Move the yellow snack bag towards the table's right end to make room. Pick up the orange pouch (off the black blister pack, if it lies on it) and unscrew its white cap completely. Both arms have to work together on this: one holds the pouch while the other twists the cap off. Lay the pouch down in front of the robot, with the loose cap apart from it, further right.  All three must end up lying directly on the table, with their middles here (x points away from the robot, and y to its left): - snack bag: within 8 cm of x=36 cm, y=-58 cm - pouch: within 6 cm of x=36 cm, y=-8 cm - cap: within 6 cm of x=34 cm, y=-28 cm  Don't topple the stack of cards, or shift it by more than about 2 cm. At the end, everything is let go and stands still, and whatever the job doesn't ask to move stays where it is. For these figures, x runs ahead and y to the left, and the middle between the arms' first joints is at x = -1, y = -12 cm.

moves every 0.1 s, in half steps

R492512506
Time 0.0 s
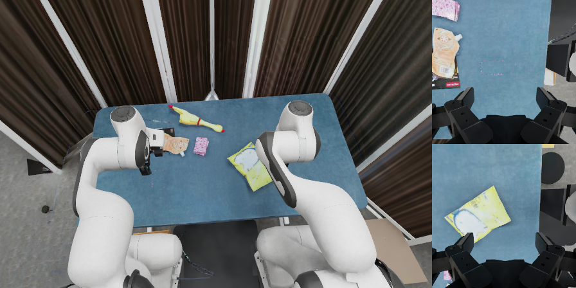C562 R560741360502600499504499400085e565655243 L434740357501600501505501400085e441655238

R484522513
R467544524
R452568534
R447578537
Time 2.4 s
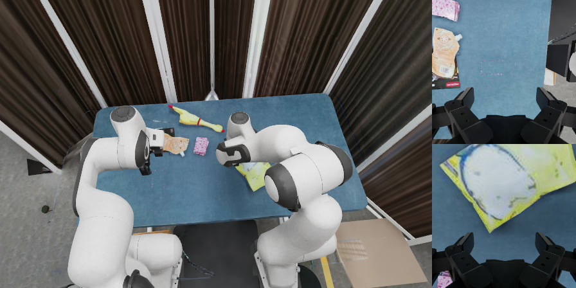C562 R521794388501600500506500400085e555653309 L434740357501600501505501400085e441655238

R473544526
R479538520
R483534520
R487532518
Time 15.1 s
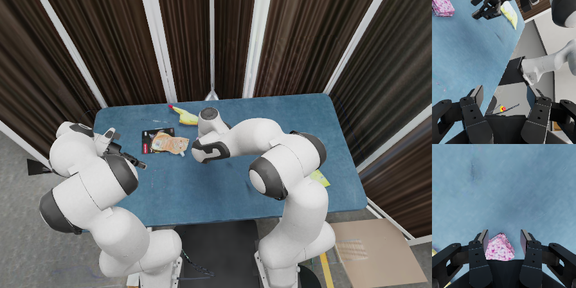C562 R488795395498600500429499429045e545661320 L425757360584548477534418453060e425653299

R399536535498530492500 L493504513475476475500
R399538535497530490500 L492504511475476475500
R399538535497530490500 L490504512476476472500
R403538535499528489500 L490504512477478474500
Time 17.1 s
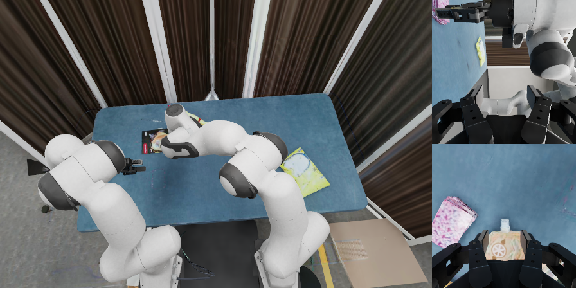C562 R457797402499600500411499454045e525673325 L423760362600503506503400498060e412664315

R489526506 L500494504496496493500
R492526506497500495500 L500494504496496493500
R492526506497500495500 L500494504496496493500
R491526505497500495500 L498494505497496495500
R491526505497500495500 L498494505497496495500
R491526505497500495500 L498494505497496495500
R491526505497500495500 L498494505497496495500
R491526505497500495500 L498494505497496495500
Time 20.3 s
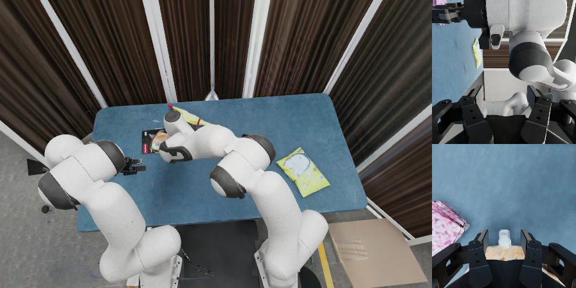C562 R456811401503600497411502454045e519681328 L423759363600500508500400500060e411665316

R494522510505496504500
R494524510505496504500
R494518510505496504500
R494514510504496503500e488510499
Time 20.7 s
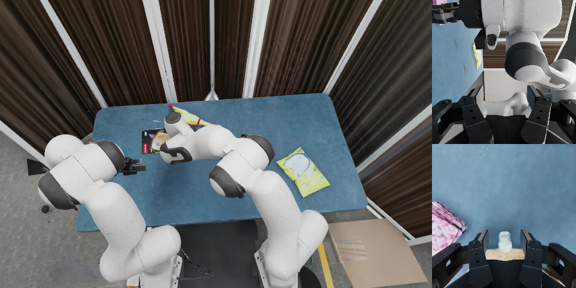C562 R456813401503600497411502454045e518682328 L423759363600500508500400500060e411665316

R494510510e490508498
R494506510504496503500
R493506508
R495506507
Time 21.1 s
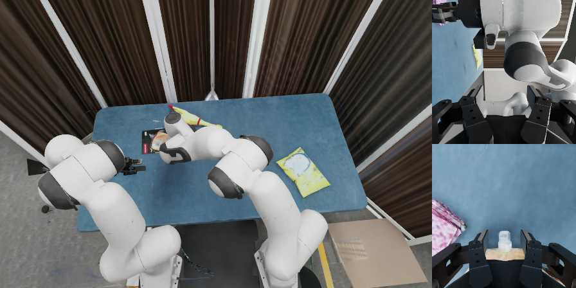C562 R456813401503600498411502454045e517683328 L423759363600500508500400500060e411665316

R497506506
R497506506
R497506506
R497506506
R497506506
R497506506
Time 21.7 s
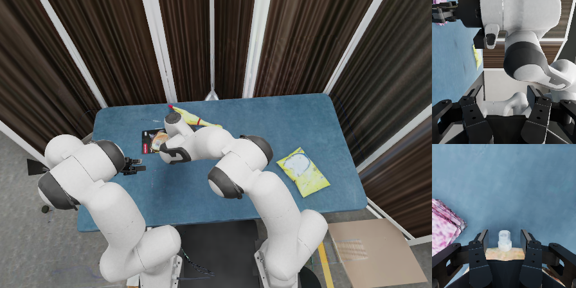C562 R456814402503600498412501453045e517683328 L423759363600500508500400500060e411665316

R498506505
R499504503
hold
hold
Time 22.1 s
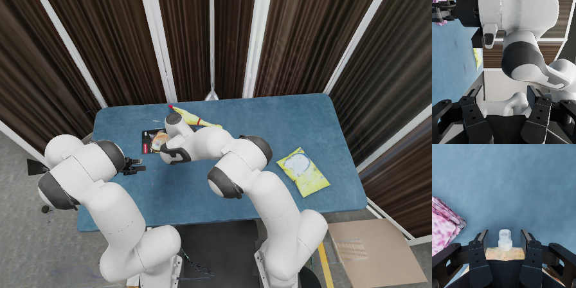C562 R456815402502600499412501453045e517684328 L423759363600500508500400500060e411665316

hold
hold
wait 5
R499498498500500500460
R499498498500500500460
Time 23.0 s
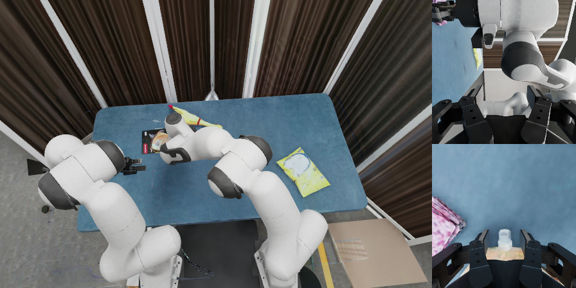C562 R456815402502600499412501453035e517684328 L423759363600500508500400500060e411665315

R500498500500500500460
R500498500500500500473
R502498499500500500482
R503498501500500500482
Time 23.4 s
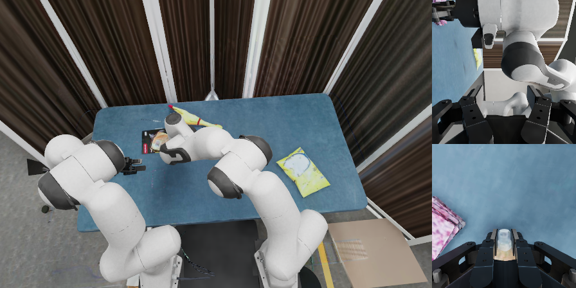C562 R456815402502600499412501453018e517683328 L423759363600500508500400500060e411665315

R503498501500500500482
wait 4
R502488499
R502480499
R504456498
R505432497
R518406491500490500490
R530390480497480499490
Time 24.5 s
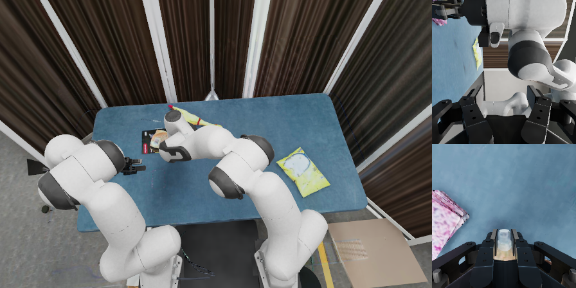C562 R455809404501600500413501451018e518681327 L423759363600500508500400500060e411665315

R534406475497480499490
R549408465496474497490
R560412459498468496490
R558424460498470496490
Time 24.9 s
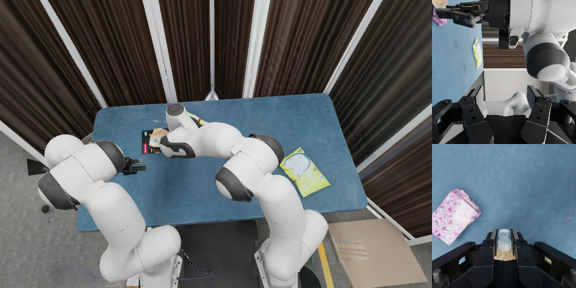C562 R459797402500600500420500440018e523673323 L423759363600500508500400500060e411665315

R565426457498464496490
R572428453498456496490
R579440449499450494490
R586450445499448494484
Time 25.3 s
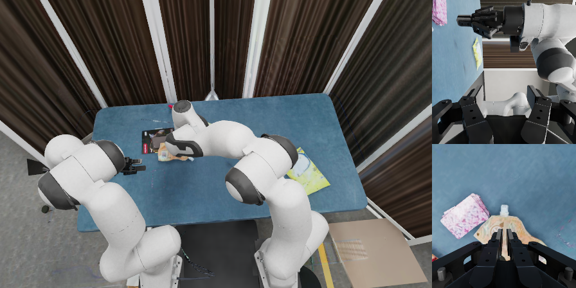C562 R466788399499600500434499425004e530665318 L423759363600500508500400500060e411665315

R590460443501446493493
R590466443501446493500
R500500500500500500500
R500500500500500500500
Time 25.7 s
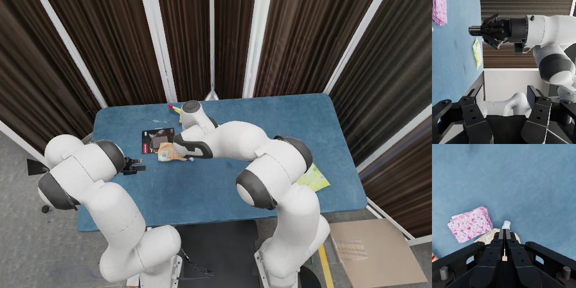C562 R474784395499600499448499414001e536660314 L423759363600500508500400500060e411665315

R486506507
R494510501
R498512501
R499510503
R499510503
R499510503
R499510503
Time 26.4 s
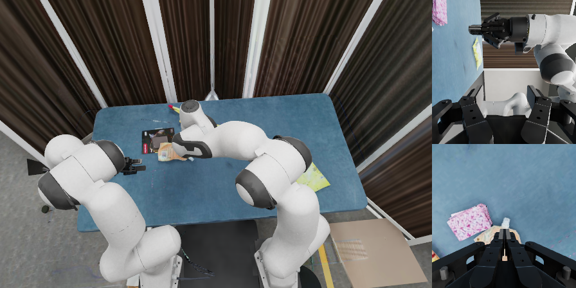C562 R472784395498600499448498415001e536661314 L423759363600500508500400500060e411665315

R499510503
R499510503
R500508504
R500504504
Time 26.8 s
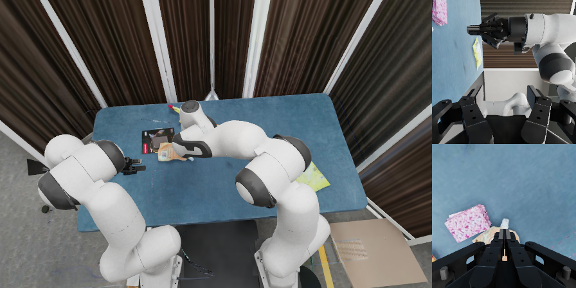C562 R472786395498600498448497415001e536661315 L423759363600500508500400500060e411665315

R500500504
R500498504
R501496502
R501496502
hold
R503498501
R501506502503504496499
R499514503503508496499
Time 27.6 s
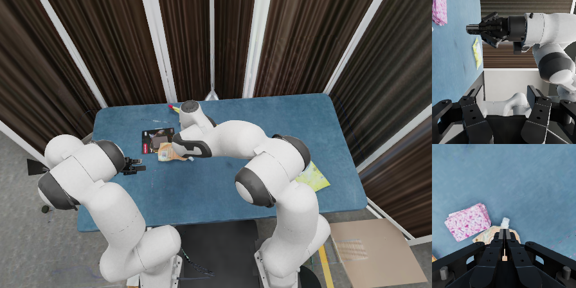C562 R472786395498600498448498415001e535662316 L423759363600500508500400500060e411665315

R495534503503518496529
R488546504503524494529
R488546502503524494527
R486544503503522494514
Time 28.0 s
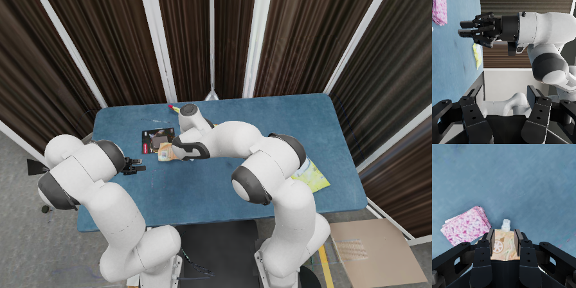C562 R471792395499600498439498421029e533664318 L423759363600500508500400500060e411665315

R487536505503520494500
R492528506504518495500
R495520507504516495500
R497516506504514495500
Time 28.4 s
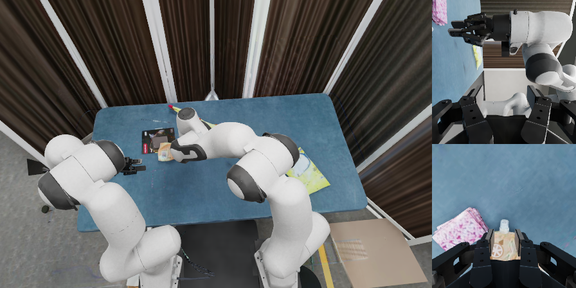C562 R469797395500600498433499426030e530667320 L423759363600500508500400500060e411665315

R498510505504512495500
R498510505504510495500
R498512505504510495500
R498512505504510495500
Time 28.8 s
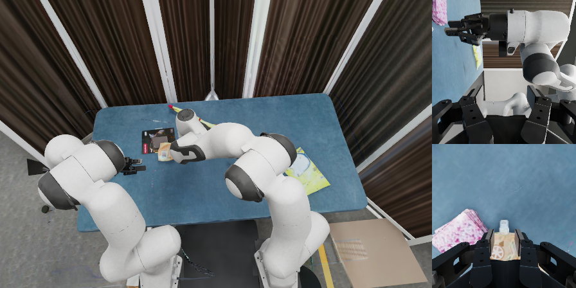C562 R468799395500600498430499429030e529668321 L423759363600500508500400500060e411665315

R498508505504508495500
R500504504504506495500
R500498504504504495500
R503496505504502495500
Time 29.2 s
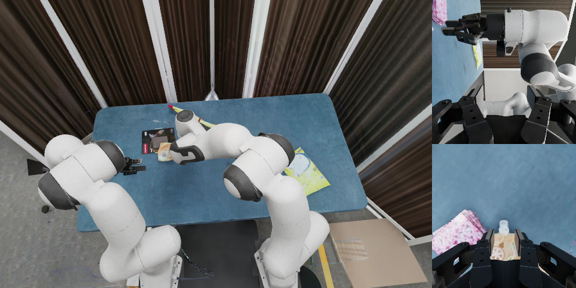C562 R468801395501600498428499430030e528669322 L423759363600500508500400500060e411665315

R503494505504502495500
R505496504504502495500
R505496504504502495500
R504496503504502495500
R504496503504502495500
R504496503504502495500
R504496503504502495500
R504496503504502495500
R503496501
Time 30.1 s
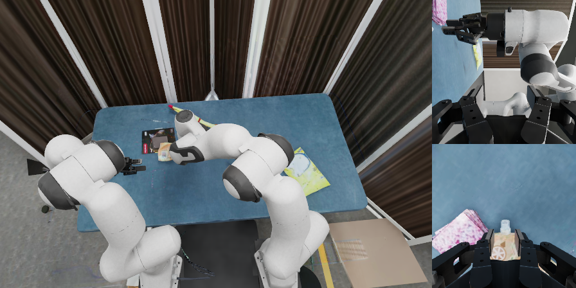C562 R468801396502600500428501431030e528669321 L423759363600500508500400500060e411665315

R500496500
hold
R503496501
R504496503
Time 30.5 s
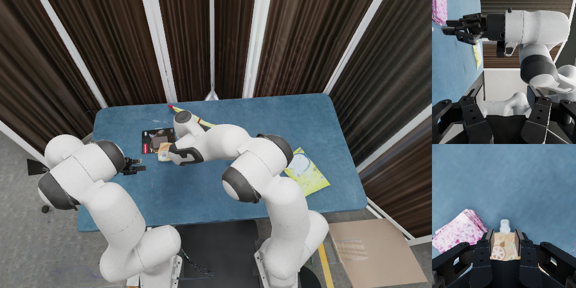C562 R468801396503600500428502431030e527669321 L423759363600500508500400500060e411665315

R504496503
R503496501
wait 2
R503506501
R503514501
R503532501
R503546501500498500500
R503542501
R502542499
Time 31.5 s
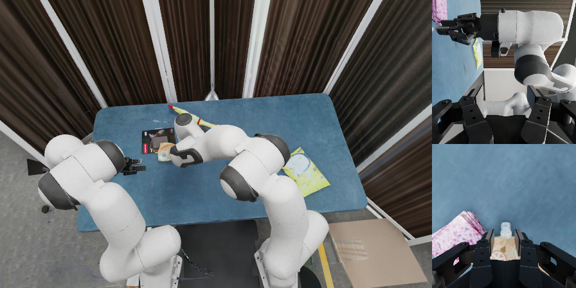C562 R468806396503600500428503431030e526671322 L423759363600500508500400500060e411665315

R501536502
R499524503
R497522504
R497518504
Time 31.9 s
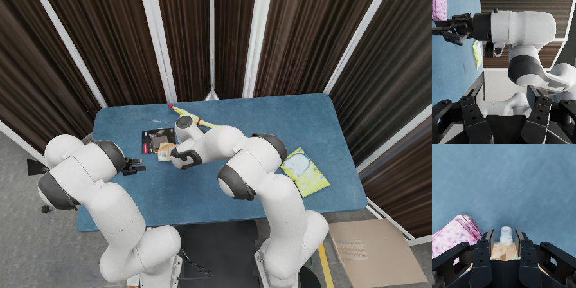C562 R469810395503600500428503431030e524673324 L423759363600500508500400500060e411665315

R497520504
R499520503
R499520503
R499520503
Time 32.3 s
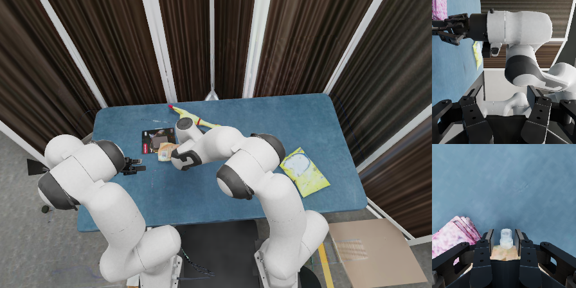C562 R469812395503600500428503431030e524674325 L423759363600500508500400500060e411665315

R497514504
R497510504
R497504504
R497502504
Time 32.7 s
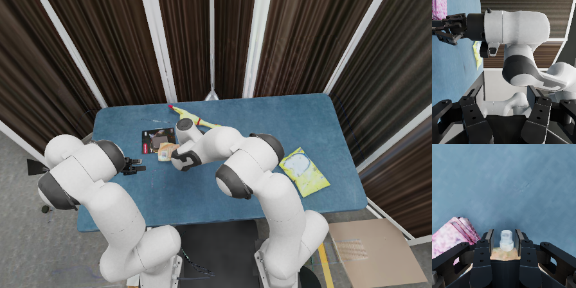C562 R469814396503600500428503431030e523675325 L423759363600500508500400500060e411665315

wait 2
R496504502
R496506500
R496506500
R496506500
R496504500499498503470
R496502500499498503470
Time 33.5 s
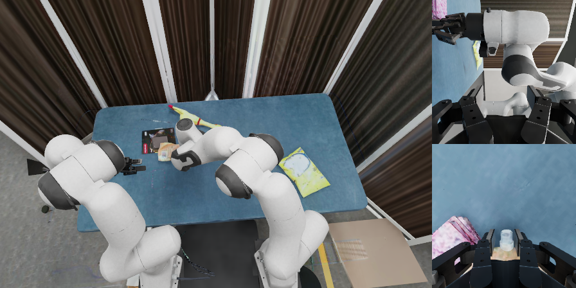C562 R468814396503600501428503431023e523676326 L423759363600500508500400500060e411665315

R496502500499498503472
R497502499498498501482
R497502499498498501482
R497502499498498501482
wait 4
R497494499
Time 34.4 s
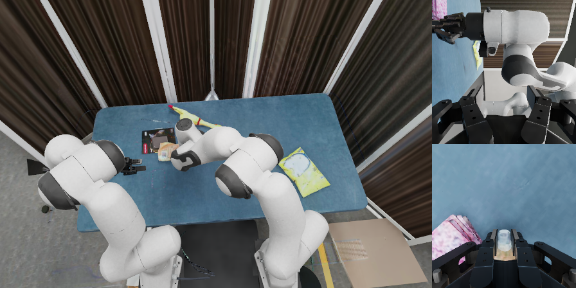C562 R468814396503600501428503430018e523676326 L423759363600500508500400500060e411665315

R499486498
R499466498
R499446498
R503424496
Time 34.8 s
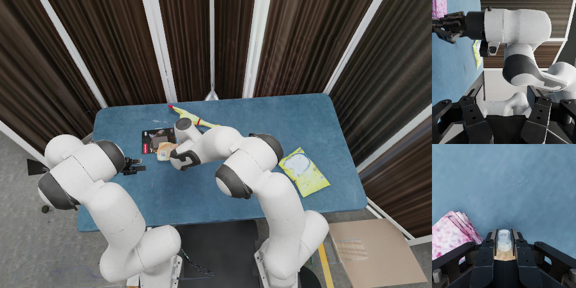C562 R467813396503600501429502430018e523675325 L423759363600500508500400500060e411665315

R508404494498498501490
R521384484498488501490
R535372477498480501490
R536396474499482498490
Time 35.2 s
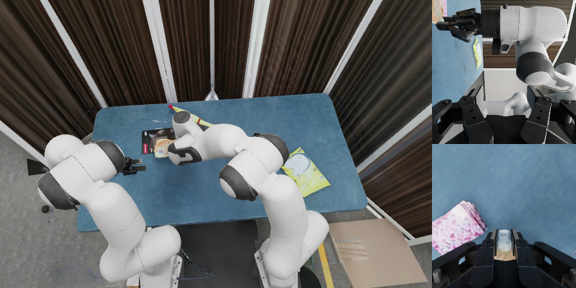C562 R466802398502600501433502426018e526671323 L423759363600500508500400500060e411665315

R551400464499476498490
R561404457499470498490
R555422458497474499490
R564426455499468498490
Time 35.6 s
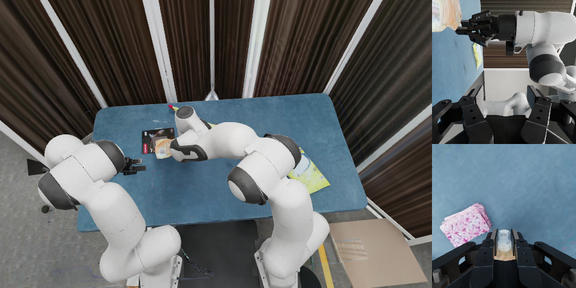C562 R470792396502600501443502418018e532664318 L423759363600500508500400500060e411665315

R572430453499462498490
R581436448499454498490
R586438444499450498490
R589440442499448498490 L505502502
